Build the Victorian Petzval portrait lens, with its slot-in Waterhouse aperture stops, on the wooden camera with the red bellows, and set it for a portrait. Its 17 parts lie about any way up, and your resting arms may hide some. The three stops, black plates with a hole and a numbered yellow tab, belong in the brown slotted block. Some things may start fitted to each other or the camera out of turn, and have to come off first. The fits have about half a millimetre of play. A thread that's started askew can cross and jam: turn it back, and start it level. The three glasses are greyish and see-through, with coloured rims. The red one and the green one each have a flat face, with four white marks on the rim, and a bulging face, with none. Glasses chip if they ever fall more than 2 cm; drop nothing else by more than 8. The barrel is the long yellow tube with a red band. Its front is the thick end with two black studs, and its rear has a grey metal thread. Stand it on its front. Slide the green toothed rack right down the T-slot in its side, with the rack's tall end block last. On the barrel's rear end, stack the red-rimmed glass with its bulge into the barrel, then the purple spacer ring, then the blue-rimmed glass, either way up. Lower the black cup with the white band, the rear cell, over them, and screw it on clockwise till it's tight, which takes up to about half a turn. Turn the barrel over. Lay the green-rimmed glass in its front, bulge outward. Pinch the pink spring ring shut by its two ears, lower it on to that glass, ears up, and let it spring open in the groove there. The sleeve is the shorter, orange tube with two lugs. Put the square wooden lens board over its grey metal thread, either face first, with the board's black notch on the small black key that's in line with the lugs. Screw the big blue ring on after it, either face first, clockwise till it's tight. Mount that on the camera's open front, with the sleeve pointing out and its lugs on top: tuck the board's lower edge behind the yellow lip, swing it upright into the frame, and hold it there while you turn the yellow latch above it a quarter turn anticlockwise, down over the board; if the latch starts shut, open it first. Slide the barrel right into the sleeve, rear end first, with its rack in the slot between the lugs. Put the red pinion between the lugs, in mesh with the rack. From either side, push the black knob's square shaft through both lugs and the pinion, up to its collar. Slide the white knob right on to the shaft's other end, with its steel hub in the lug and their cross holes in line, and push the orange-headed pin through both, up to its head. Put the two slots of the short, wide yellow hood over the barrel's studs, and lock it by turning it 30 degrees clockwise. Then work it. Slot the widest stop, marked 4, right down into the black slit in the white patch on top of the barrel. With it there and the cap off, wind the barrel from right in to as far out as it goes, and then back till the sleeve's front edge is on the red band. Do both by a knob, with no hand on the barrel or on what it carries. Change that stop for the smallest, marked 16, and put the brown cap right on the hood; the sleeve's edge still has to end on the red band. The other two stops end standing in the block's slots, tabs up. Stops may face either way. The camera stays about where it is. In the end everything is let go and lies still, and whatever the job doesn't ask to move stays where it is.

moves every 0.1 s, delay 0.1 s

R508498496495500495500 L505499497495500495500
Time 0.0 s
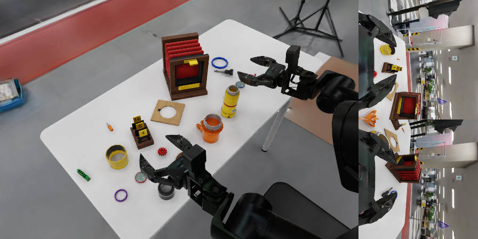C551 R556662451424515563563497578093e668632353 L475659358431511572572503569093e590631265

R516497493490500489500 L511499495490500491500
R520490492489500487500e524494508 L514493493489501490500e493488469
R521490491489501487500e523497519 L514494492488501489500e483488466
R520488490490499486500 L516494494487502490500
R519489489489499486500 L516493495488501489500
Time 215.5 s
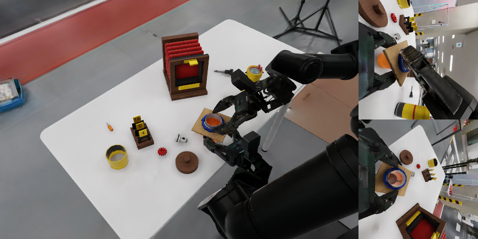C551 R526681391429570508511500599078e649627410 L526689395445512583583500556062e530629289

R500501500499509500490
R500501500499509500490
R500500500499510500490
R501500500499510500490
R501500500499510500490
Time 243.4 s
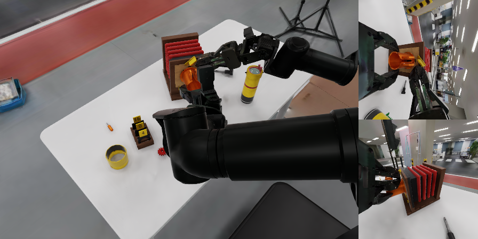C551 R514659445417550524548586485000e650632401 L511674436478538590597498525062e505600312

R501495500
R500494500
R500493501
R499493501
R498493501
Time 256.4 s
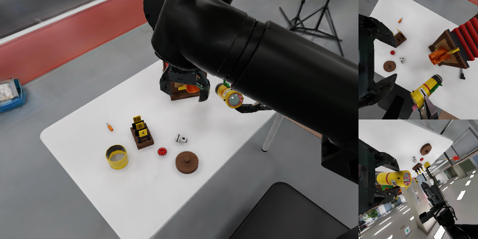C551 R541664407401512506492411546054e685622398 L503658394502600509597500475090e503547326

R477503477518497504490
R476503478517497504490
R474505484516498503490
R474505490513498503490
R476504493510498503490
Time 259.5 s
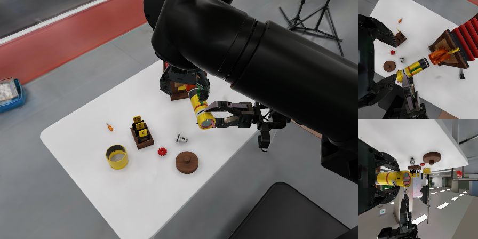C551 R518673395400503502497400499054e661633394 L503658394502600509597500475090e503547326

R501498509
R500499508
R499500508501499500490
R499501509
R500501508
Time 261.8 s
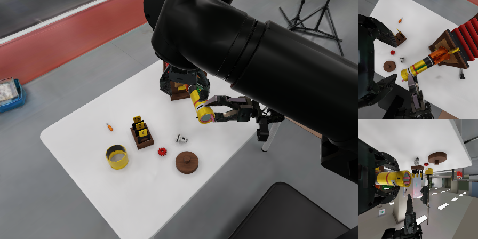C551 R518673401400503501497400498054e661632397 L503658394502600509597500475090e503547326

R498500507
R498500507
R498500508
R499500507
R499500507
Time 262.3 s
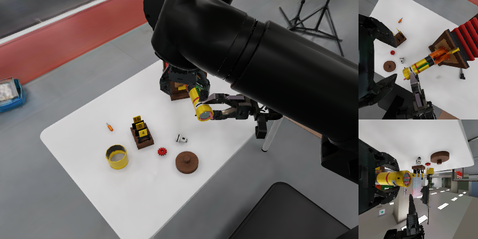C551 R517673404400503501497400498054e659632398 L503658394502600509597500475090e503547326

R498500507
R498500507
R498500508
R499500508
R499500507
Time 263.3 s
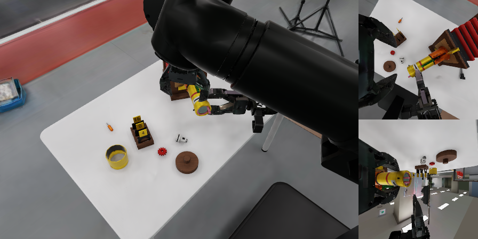C551 R516673410400503501497400498054e657631401 L503658394502600509597500475090e503547326

R499500508
R498500508
R498500508
R499500508
R499500507
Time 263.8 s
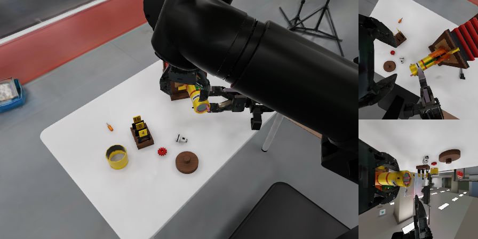C551 R515673413400503501497400498054e656631403 L503658394502600509597500475090e503547326

R498500508
R498500508
R498500508
R498500508
R499500507
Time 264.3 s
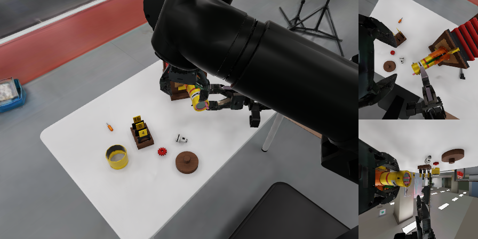C551 R514673416400503501497400498054e655630404 L503658394502600509597500475090e503547326

R499500508500502500490
R498500510
R498500509
R498500508
R498500508
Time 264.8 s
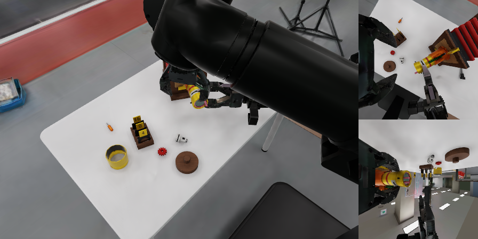C551 R514673419400503502497400498054e654630405 L503658394502600509597500475090e503547326

R498500508
R498500508
R498500508
R499500508
R498500508
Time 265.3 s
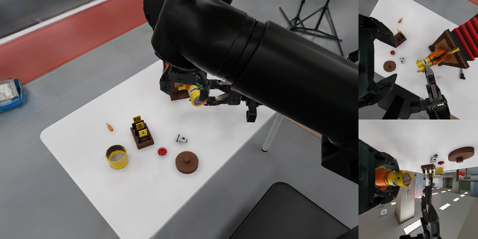C551 R513673422400503502497400498054e652629406 L503658394502600509597500475090e503547326

R498500508
R498500507
R498500507
R498500508
R498500508
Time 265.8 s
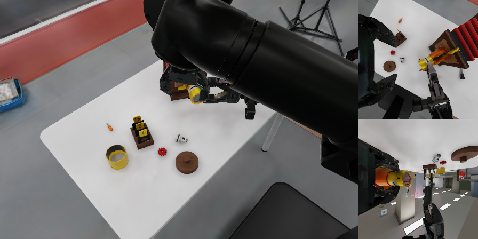C551 R512673425400503502497400498054e651629407 L503658394502600509597500475090e503547326

R498500507
R498500508
R498500507
R499500506
R500500500500500500490
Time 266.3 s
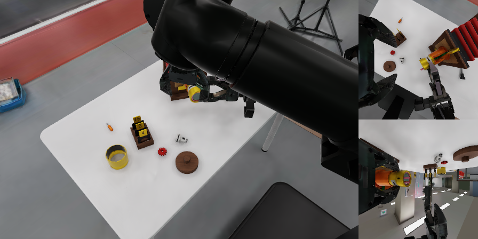C551 R511673426400503501497400498054e649628408 L503658394502600509597500475090e503547326

hold
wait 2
R500500501500500500522
R500500501500500500522
R500500501500500500519
R501504500500500499509
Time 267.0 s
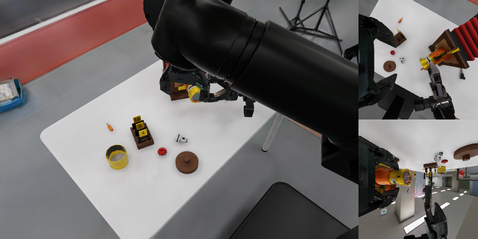C551 R511672427400502501498400498066e649628408 L503658394502600509597500475090e503547326

R502505500
R501504500
R501504499
R502504500
R502504499
R502505499
R501505499
R501504500
R502504500
R502504499
R501504499
R501504499
R502504499
R502504499
R501504499
R501505500
R502505500
R502504499
R501504499
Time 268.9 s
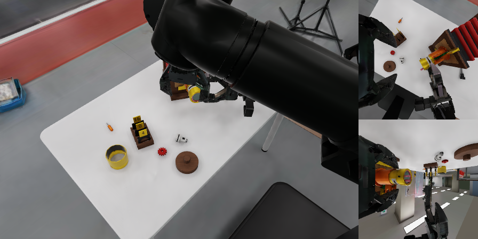C551 R511672427400502501498400498074e650628408 L503658394502600509597500475090e502547324

R501504499
R502504499
R502504499
R501505499
R501505499
R502504499
R501504499
R501504499
R502504499
R502504499
R514505498 L494509493507499498496
R527506498 L489519485513499497500
R537510500497501498500 L487526474515498495489
R539510502495502499500 L491527474516498494490
R525508501497501499500 L495519481510498496493
R519511506491502498500 L496519481510499497489
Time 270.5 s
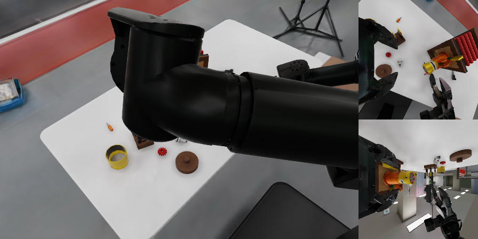C551 R524673428400501503499400501074e660627409 L497667387506594533597501478080e494555301

R520510513485504499500 L491520483515500497492
R517511511490503499500 L494520478509498496494
R515513511490503498494 L495521479509498495490
R517512515485504499494 L491521483515499496491
R514511512490503498495 L492522479509498497493
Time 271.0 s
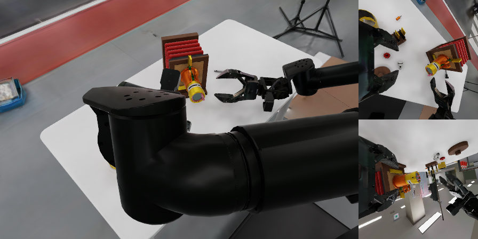C551 R531674434400502508500403523072e664626408 L492674382510583555598503478068e494564282

R514513512490503498495 L494523478509498496490
R516512514485504499500 L489520483515499496492
R514512511490503498500 L489523477508498497494
R515512511490503498500 L492525477508498497490
R517512515485504499500 L490521482515499496491
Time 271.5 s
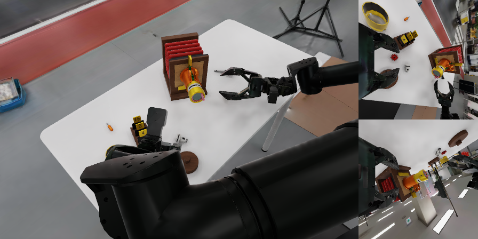C551 R537677441401505513501409542067e666626409 L487683373513569571598502481056e497575271

R514512511490503499500 L491525478508498497493
R514512511490503498495 L492526478507498497490
R518513515484504499495 L491520484514499496492
R521514519482505499493 L493522482507499498495
R522515519483505498495 L502517487
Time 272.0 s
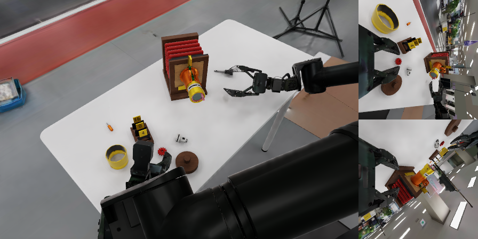C551 R543681449402508519506423564063e667625408 L481691365514550585599500484043e500589273

R521514518483505499495 L502501501
R521514518483505499500 L500499502
R521515517483505498495
R521514517482505499500
R522514518482505499494
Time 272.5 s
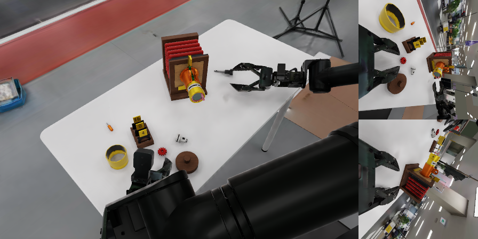C551 R552686460404516524513448584056e669625408 L482693363514551585599500484043e501592274

R521514518483505499500
R521513518483505499495
R521513517483505499500
R514509509491502498500
R511507507492502499500
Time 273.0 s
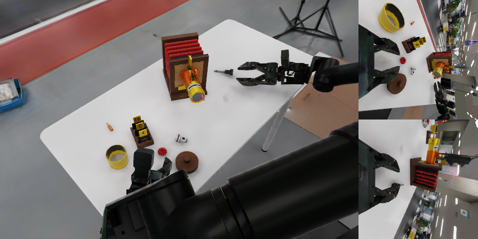C551 R562690470407524527521475595050e671624408 L482693364514551585599500483043e501592274

R512508508489502500500
R513509509490502499500
R510507507494502499500
R508505505495501499494
R507506503494501499494
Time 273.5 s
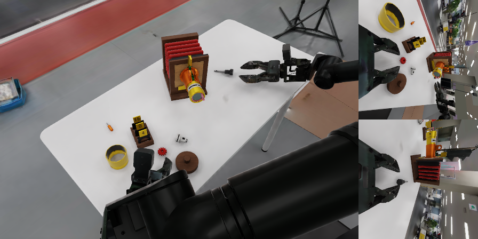C551 R566692474408528527525489596049e672623409 L482693364514551585599500483043e501592274

R507505504495501499500
R507505502495501499500
R507506503495501499500
R507505503495501500500e500502497
R506505502496501500500
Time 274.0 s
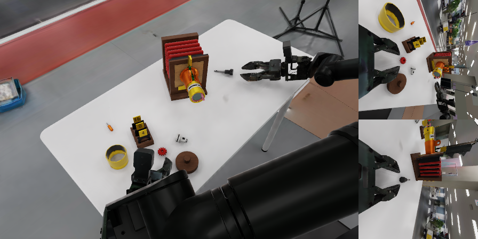C551 R568694477409531526527498596044e673623410 L482693364514551585599500483043e501592274

R504504500
R503504498
R503504497
R503504497
R502504497
R502503497
R502503497
R502504497
R502504497
R502504498
R502503497
R502503497
R502503497
R502504498
R502504498
R502503498
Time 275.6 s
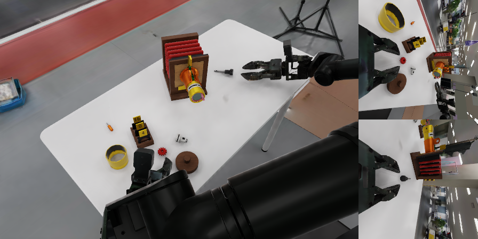C551 R569694478409531527528500596044e673623409 L482693364514551585599500483043e501592274

R502503497
R502503497
R502503498
R502503498
R501502497
R501502497
R502503498
R503504498
R502503498
R502503498
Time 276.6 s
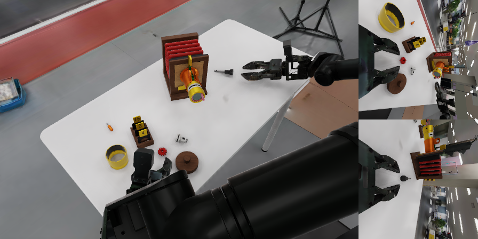C551 R569694478409531527528500596044e672623409 L482693364514551585599500483043e501592274

R502503498
R494505500 L502505508
R487507501 L503509514
R486506501 L503508513
R489506500 L501507509
R491506500 L500506508
R491506500 L501505508
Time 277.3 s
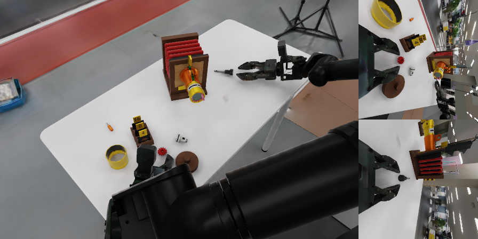C551 R564696480409531527529500596044e667625410 L483696369515550585599500483043e501595278

R494505499 L500504505
R495504499 L500504504
R495504499 L500504505
R494505499 L500504506
R494505499 L500504506
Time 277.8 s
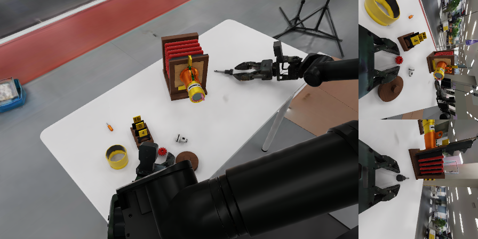C551 R560697481409531527529500596044e662626410 L484698372515550585599500483043e502597281

R497504498 L500503503
R499502497
R500503497500499499460 L498500499500500500460
R501503497500499499460 L498500500500500500460
R501503497500499499466 L499500500500500500469
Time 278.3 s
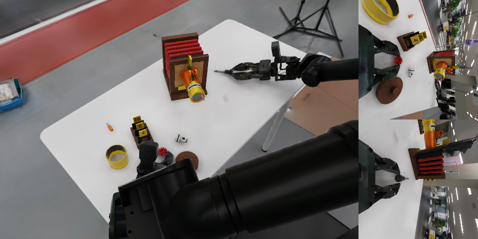C551 R559697481409531527528500596031e660626410 L484699373515550585599500483033e502598282

R501503497500499500473 L501500500500500500469
R502503497500500500473 L500500500500500500469
R501503498500500499473
R501503497
R502503497
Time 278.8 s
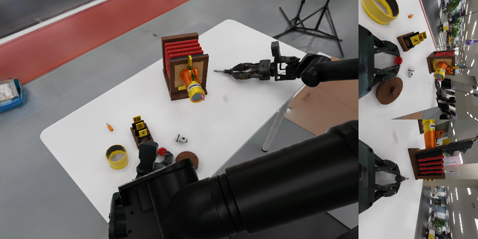C551 R558697481409531527528500596027e660626410 L484699373515550585599500483033e502598282

R502503497
R502504497
R502504497
R502504497
R502504497
R502504497
R502504497
R502504497
R502504497
R501502498
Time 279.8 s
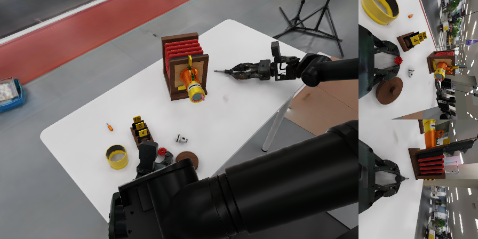C551 R559697481409532527528500596027e660626411 L484699373515550585599500483033e502598282

R501502497
R501502497
R501502497
R501502498
R502503498
R502503498
R501502498
R501502498
R502502498
R502503498
R502503498
R501502498
R501502499
R502489498 L500487499
R502477498 L500473499500500501490
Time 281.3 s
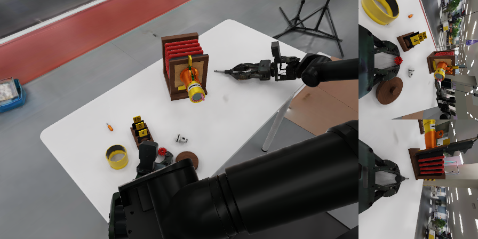C551 R559697481409532527528500596028e662625411 L484698373515551585598500483033e502597281

R513466494501500499490 L495466489501504507490
R525463490502501498490 L494467478502508512490
R522471478504503496490 L493477479502508513490
R511478469505504495490 L495484488502508512490
R504483467504502496490 L498489494502507509490
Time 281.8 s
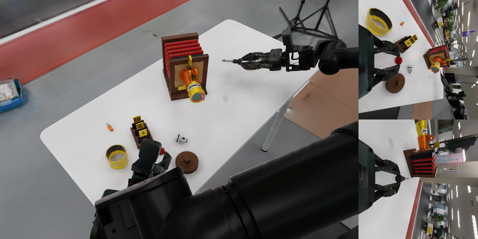C551 R566681478412534534534494594028e682616411 L483686366516552584595516472033e499586272

R496488469504502495490 L498491499501506509490
R487492468505504495490 L499493503501506510490
R481491464505504496490e501506490 L500492507502507510490
R488497475501501497490 L501495504501504506490
R488496476501502497490 L500495505501504506490
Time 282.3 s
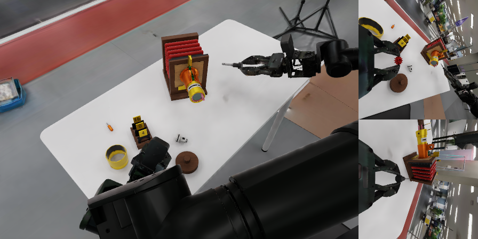C551 R562675463418538543539482590028e689614409 L483682366518553583587531461033e498583271

R486494475505504495490 L502495506502506508490
R478490464505503497490 L501494508502507510490
R486493477502502499490 L501496506501504506490
R486494477502502498490 L500494507501504506490
R485494475505504495490 L502495507502507508490
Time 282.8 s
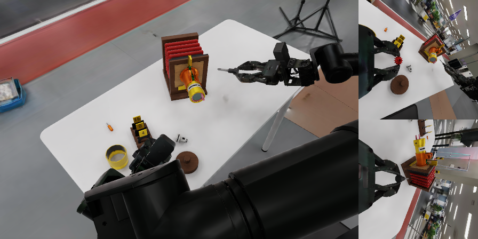C551 R556673452424540551544473586028e686618405 L484680368519554582578543454033e498581272

R477490464504503496490 L502493510502507510490
R485493478502502498490 L500496506501504506490
R486492479502502498490e484515487 L501493507502504505490
R485493475505504496490 L501495507502506509490
R478490464504504497490 L502493510502507510490
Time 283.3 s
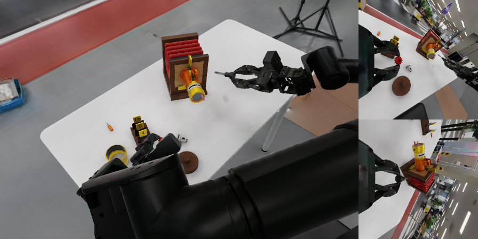C551 R550669441432541560548463580028e677625400 L485679371520555581566554447033e497580273

R486495477502502498490 L502493508501504505490
R486503479503502498490 L501493508502505507490
R486511477506505495490 L503493509502508511490
R484513472503503495490 L502493509502507509490
R491521485501501497490 L503490512503508510490
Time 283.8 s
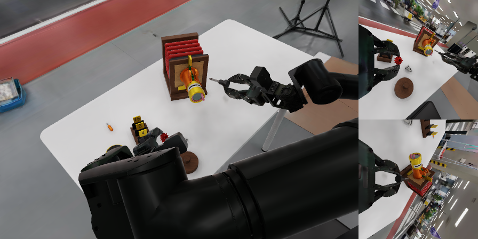C551 R544669430439540568551454573028e665633392 L487677373521557579551563441033e496577274

R497530497501501499490 L503491512503511513490
R501523499 L504489515504512514490
R501509498 L503489515504511514490
L504489514504511514490
L505488514504512514490
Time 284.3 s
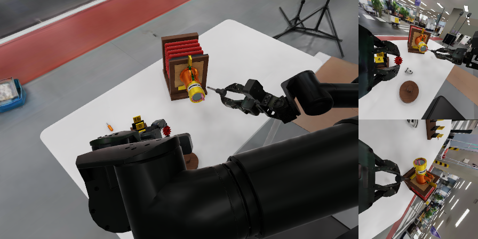C551 R541678427441540570551452571028e661635389 L489674379523559578520575437033e495574277

L505488515504512514490
L504488515504512514490
L505489514504513513490
L505489514504513513490
L504489514504512514490
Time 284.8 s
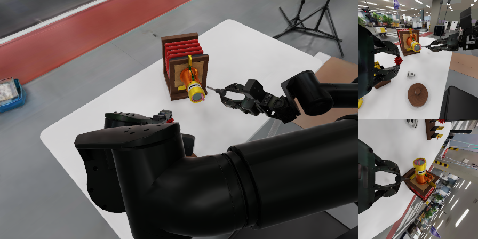C551 R541678427441540570551452571028e661635389 L491670385525561575486579441033e494571280

L505489515504512514490
L504492510503507507490
L503492509503507506490
L503494507502508509490
L503493509502507508490
